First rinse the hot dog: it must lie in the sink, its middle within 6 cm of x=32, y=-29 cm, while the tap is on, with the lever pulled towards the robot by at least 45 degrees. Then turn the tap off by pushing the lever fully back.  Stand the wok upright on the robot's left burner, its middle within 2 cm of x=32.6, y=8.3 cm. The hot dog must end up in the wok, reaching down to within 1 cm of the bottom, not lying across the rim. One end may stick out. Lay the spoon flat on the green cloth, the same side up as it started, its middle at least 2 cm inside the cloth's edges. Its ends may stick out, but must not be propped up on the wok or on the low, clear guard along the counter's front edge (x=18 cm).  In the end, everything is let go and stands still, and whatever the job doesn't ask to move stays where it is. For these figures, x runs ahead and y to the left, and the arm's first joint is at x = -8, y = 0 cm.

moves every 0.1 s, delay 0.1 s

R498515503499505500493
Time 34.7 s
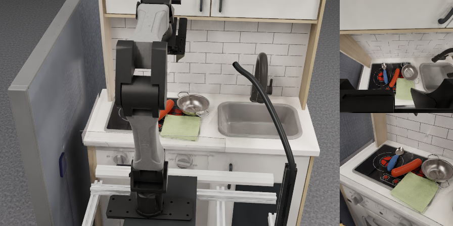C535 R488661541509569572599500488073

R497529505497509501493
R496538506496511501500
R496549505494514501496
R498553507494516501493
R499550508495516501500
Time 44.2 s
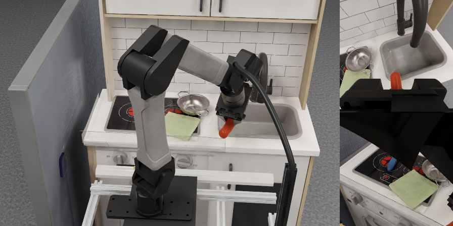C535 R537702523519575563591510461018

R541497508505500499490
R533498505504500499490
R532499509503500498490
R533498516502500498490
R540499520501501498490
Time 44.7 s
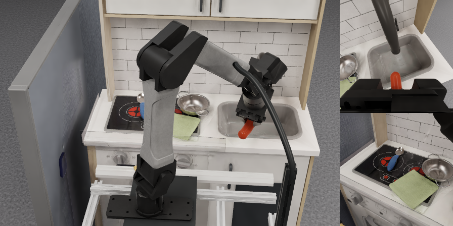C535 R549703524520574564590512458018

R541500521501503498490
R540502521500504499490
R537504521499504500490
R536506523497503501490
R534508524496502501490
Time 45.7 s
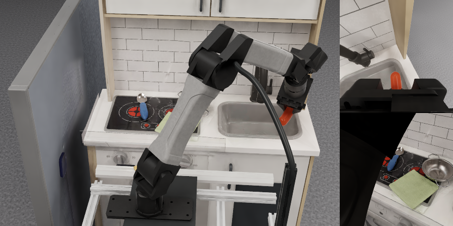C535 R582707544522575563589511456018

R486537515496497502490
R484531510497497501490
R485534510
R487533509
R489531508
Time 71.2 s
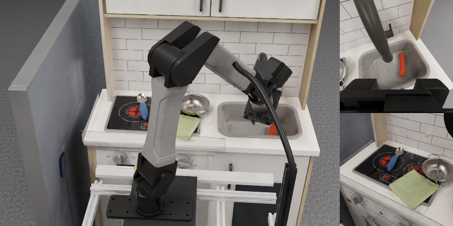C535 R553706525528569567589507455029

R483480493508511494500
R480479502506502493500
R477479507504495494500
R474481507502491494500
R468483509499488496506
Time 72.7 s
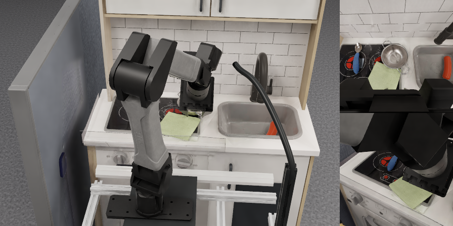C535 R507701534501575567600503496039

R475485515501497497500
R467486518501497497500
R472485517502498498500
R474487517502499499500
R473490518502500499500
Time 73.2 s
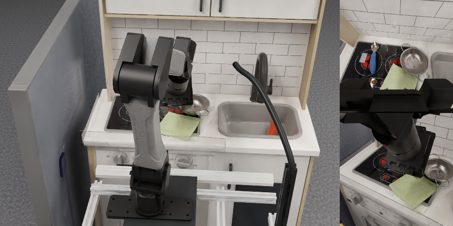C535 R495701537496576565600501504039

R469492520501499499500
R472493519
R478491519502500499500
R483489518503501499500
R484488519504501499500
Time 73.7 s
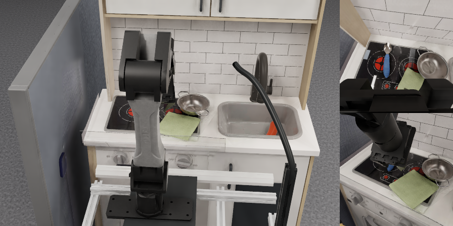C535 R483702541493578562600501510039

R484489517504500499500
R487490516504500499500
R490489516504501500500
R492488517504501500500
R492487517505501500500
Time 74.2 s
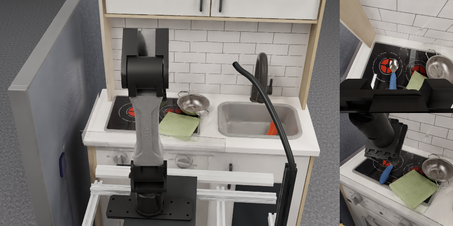C535 R477703543492579560599501512039

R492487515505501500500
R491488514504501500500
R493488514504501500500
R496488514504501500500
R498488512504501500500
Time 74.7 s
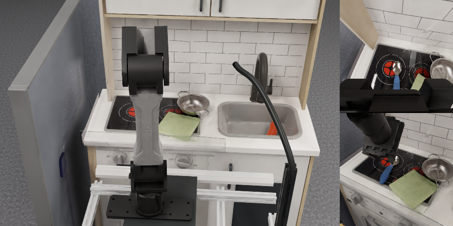C535 R474703545491579560599501513039

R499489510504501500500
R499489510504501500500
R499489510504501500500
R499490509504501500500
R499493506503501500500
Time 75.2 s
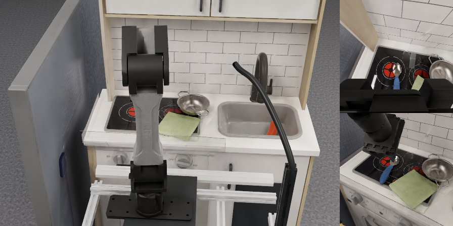C535 R474701546492578562599501512039

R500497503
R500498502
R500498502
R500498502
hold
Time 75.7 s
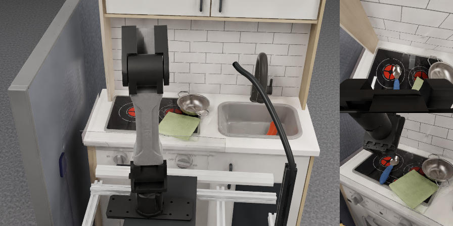C535 R474700548492577563599500511039

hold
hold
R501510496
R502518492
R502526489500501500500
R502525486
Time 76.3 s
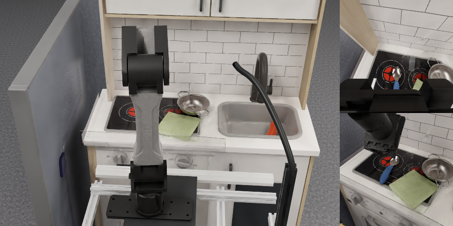C535 R474703548492576565599500511039

R502522489
R502518494
R502520494
R502522491
R502520490496501500500
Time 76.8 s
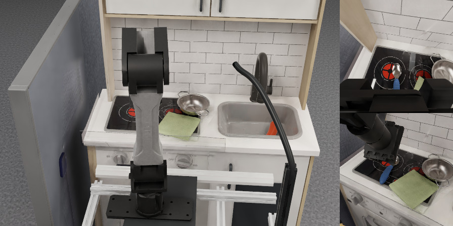C535 R474707547493575566599500511039

R502519491496501500500
R502519493497501500500
R502520493497501499500
R502520492496501499500
R502517491496501499500
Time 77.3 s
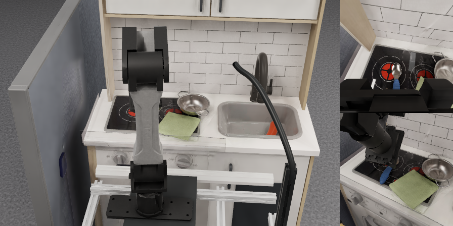C535 R475710547493575566599500510039

R501514491497500500500
R501513490497500500500
R501513489496500500500
R501513489496500500500
R501513489496500500500
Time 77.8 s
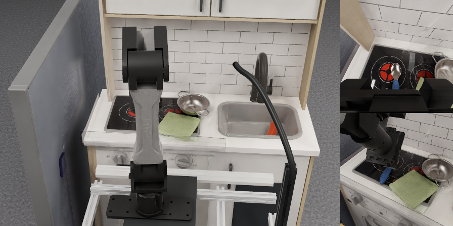C535 R475711548494575566600500510039

R501512490496500500500
R500508493497500500500
R500503497
hold
hold
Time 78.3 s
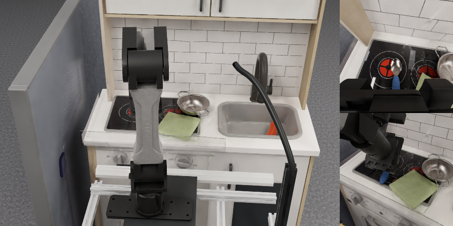C535 R475714545494577564600500510039

R500500499499500500482
R500500499499500500482
R500500499500500500492
hold
hold
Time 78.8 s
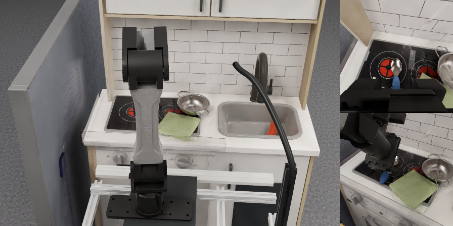C535 R475714545494577564600500510021

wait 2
R500500499499500500492
R500500499499500500492
R500500499500500500493
R500500499500500500494
R500500499499500500494
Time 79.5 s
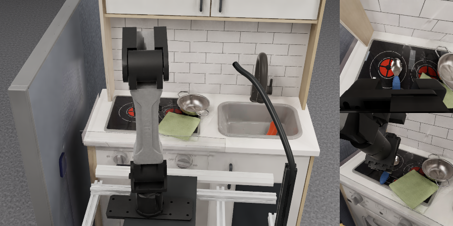C535 R475714545494577564600500510019

R500500499500500500494
R500500499500500500490
R500500499
R500485499
R500471499
R514466496500495500490
R526463498502489500490
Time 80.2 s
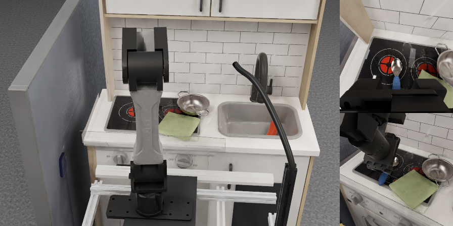C535 R475712543494579561599500510018

R526471500504489500490
R530482496503484500490
R528489494502479500490
R528490494503477501490
R531491497505477500490
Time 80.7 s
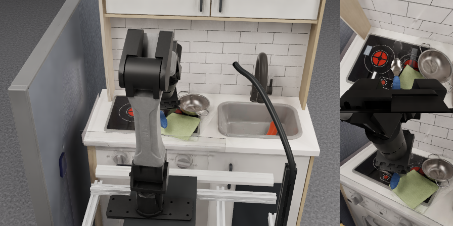C535 R490707537486580558598502521018

R525494500506477500490
R520497501505478500490
R513498503505482500490
R506500506505487500490
R502502509505491500490
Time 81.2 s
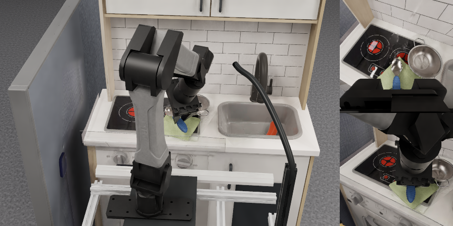C535 R499708533475579555592503538018

R501504511505493500490
R502505511505496500490
R503505511506497500490
R504506511506498499490
R504507510505498499490
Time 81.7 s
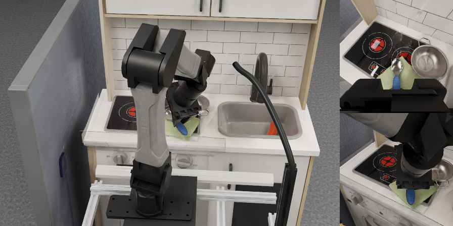C535 R498711534472579555591503542018

R505507510505498499490
R505504510505498499490
R504500510505498499490
R504500509505499499490
R504500508504499499490
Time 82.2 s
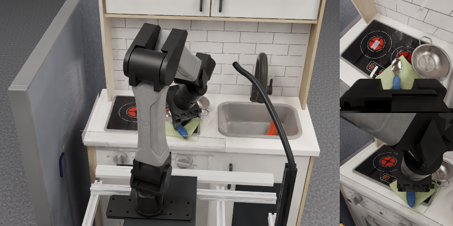C535 R498713534472579555591503542018

R504500508504499500490
R503500507504499500490
R503499506503499500490
R502499505
R501499503
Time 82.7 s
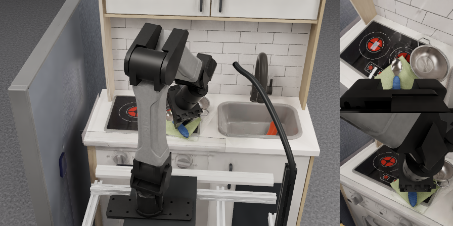C535 R499713535472577557590502543018

R500499502
R500499502
R500499501
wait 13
R501498501501500499514
R501498501500500500509
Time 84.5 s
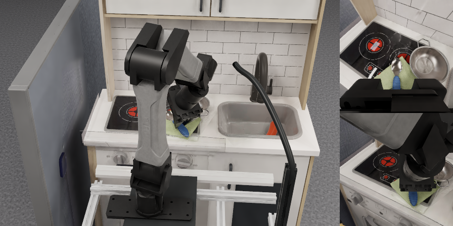C535 R499713536471577557590501543018

R500498501500500500515
hold
R499487499500500500505
R498473499
R496469504500504497500
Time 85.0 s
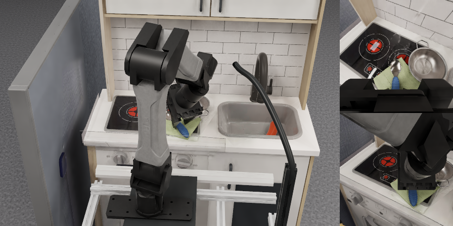C535 R499711536471577557590502543035

R495468508501509493500
R494478509500515489500
R493488508497520488500
R498493510498524486500
R503492514500526484500
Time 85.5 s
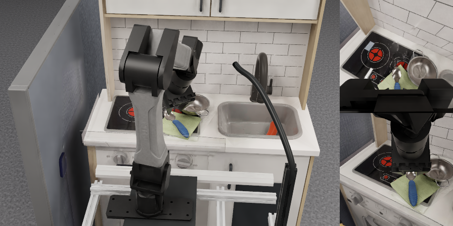C535 R495703540485580558594493534034

R506489518502527482500
R506487520504528482500
R506488522504528482500
R506492520503529483500
R507495516502528484500
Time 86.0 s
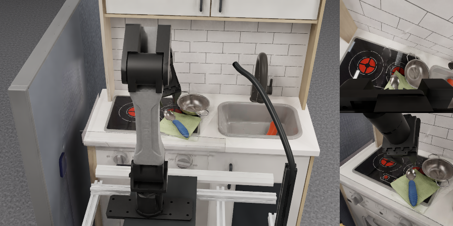C535 R491700548515580558596474511034

R507495512502525485500
R507495507502522487500
R508497501501517490500
R507498499500514491495
R505498499499513491495
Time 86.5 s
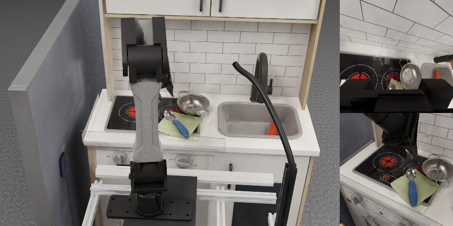C535 R491699553535575555592463491032

R502498501499513491500
R500498502499513491500
R501499499499511492500
R503500496499509493500
R504501494499506495500
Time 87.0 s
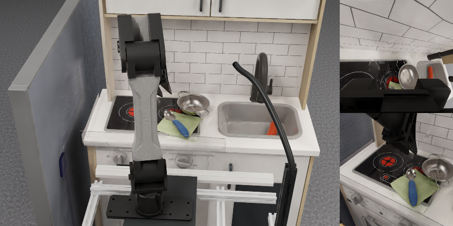C535 R491698556548572550588456480028

R504501494499504496500
R503500496499503497500
R502501496499503497500
R502501497499502497500
R501501498499502498500
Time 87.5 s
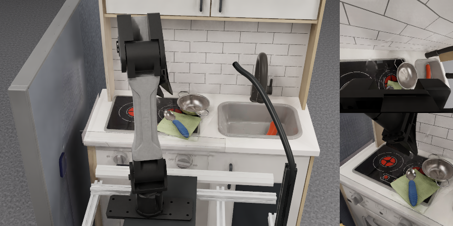C535 R492698555550572549586454478028

hold
hold
hold
hold
hold
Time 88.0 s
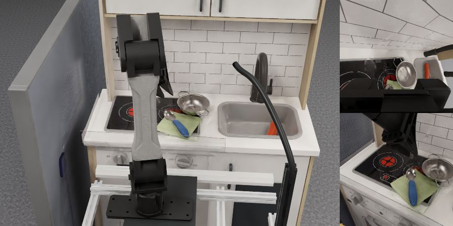C535 R492698554552571547585453477028

R507508509
R514515515
R516518518
R517517519
R514512519503498501500
R510509520504497502500
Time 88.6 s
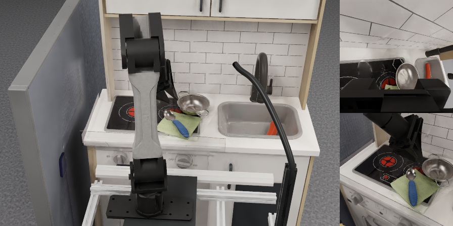C535 R496705557554572544584451477028

R508507519504497502500
R507506517503497502500
R505505514503497502500
R504505511503497502500
R503507510502497502500
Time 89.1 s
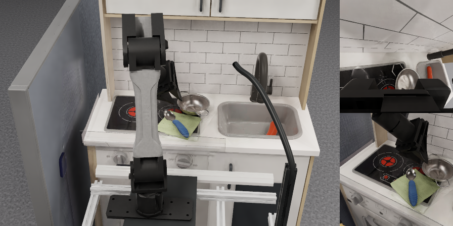C535 R499708561554571546584451477028

R503509509502498502500
R504511507501498502500
R503508506501498502500
R503504505501498502500
R502503504501498502500
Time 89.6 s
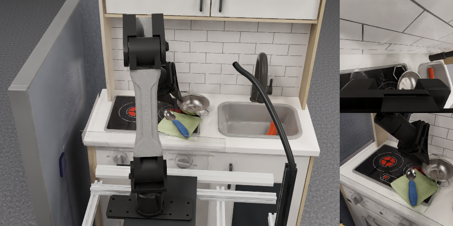C535 R500710563554571546584451477028

R502503504501498502500
R502503504501498502500
R502503504501498502500
R501503503
R500503501
R499503499
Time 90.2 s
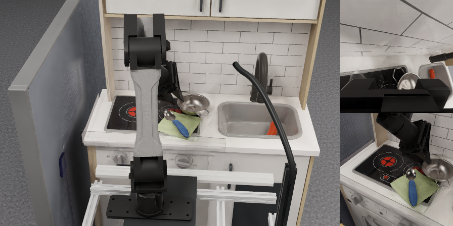C535 R500710564552571548585453478028

R500502498
R500502497
R500502497
R501502496
R501502497
R501502497
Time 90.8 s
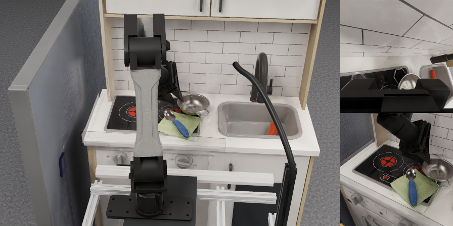C535 R500710564551571548586453478028

hold
hold
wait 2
R500499500500500500484
R500499500500500500484
R500499500500500500486
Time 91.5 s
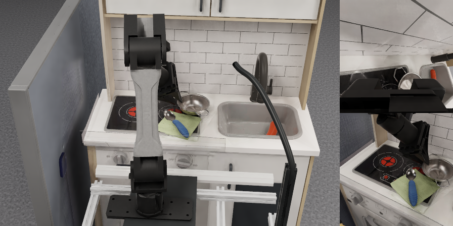C535 R500711564551571548586453479012

hold
hold
hold
hold
hold
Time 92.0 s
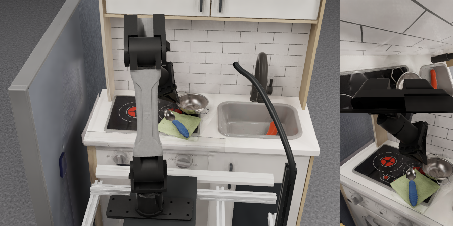C535 R500711564551571548586453479003

R500499500500500500496
hold
R500484500
R499470499
R487465498501494500497
R475460499503488500497
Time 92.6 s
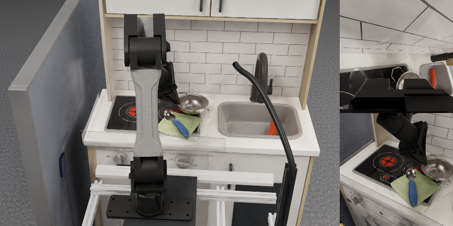C535 R500710562551573545586452480003

R462464499505481500497
R452475496504476501497
R462488495501480501497
R463493497501480501497
R461492499503478501497
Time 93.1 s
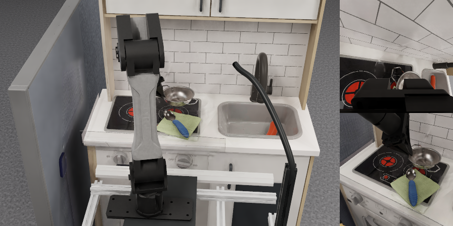C535 R488703560540573555588453499003

R470489500505483501497
R462486502506483501497
R458485504507485502497
R455487502507485502497
R452491498506485502497
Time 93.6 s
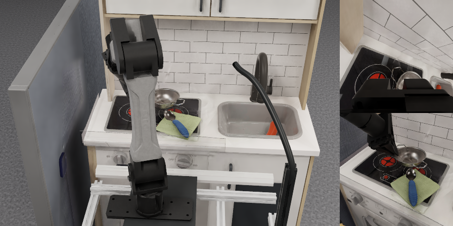C535 R476704557528574561587453517003

R456493498506486502497
R462493499506488502497
R467492501506490502497
R477489504506493502497
R485494505506496502497
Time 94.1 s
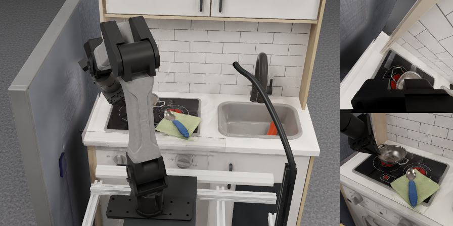C535 R461706554518574565583453531003

R490499505505498502497
R492503504504498502497
R492504504504498502497
R491505505504498502497
R491507504503498501497
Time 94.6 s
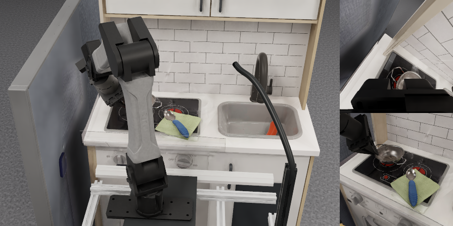C535 R460707555517573567583453530003

R491508504502498501497
R491508503
R492505503503499501497
R493502503503499501497
R493500504503499501497
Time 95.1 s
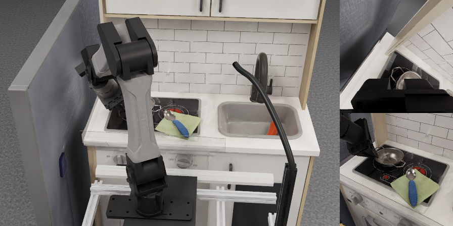C535 R459711554516573567583453531003

R494499504503499501497
R494499504
R494500503
R495500502
R497500501
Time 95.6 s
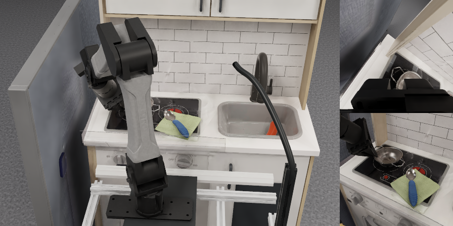C535 R458710555515572568583453531003

hold
hold
hold
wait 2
R501500500500501500514
R501500500500501500509
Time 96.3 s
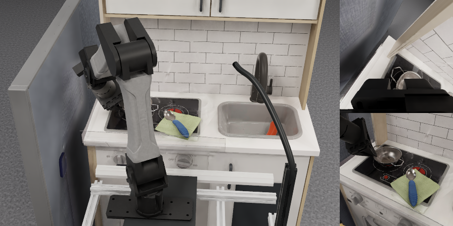C535 R457710556514571569583453531003

R501500500500501500518
R501500500499500500505
R499486492499500500509
R498472484
R508466477499504505506
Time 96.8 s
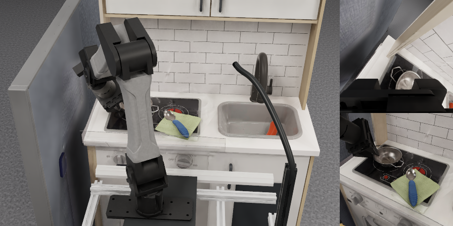C535 R458710554516572568582453531023

R517460475501508511506
R530469476501513516507
R539484473498515519505
R530498477496511515500
R525501476495510516505
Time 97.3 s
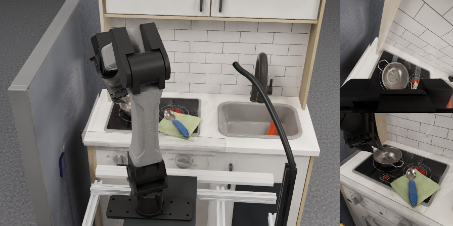C535 R469698547516571569592464515032

R524498477496510519505
R517495480498507517500
R524492481499510518505
R524493480499510520505
R516497482498507517500
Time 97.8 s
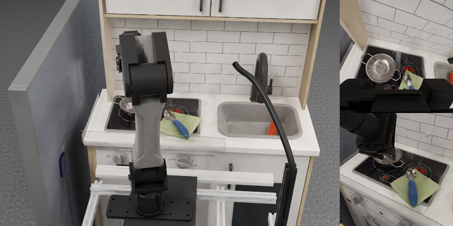C535 R479697542514573567598479502039

R522498481499507516500
R522498481499506515500
R519498482499504515500
R527497483500505511500
R526498485501502508500
